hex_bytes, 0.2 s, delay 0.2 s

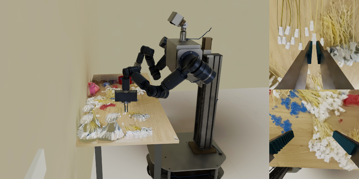R -17 727 2217, -31 95 -4, -11 1 99, 92. L -63 806 1754, 0 99 10, 100 0 2, 9. Camera 855, 0 34 94, 100 0 0

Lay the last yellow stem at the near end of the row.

8008008008008008000143FB5EB7EE8977FC479FFF
